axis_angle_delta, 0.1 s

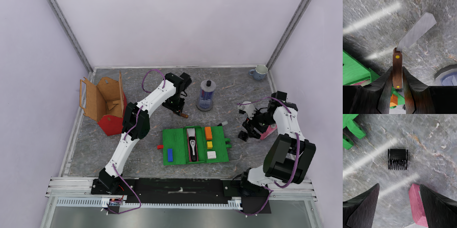R 257 -358 94, 22 35 -91, 83 -56 -1, 65. L 373 -1 61, 2 9 -100, 91 -42 -2, 14. Camera -153 -5 970, 50 4 -87, 2 -100 -4

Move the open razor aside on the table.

right position: 0.0 0.0 0.0; rotation: 0.93 -0.35 0.10 0.1; gripper: 6.6
left position: 0.2 0.5 -0.4; rotation: 0.94 -0.33 -0.05 2.7; gripper: 0.0
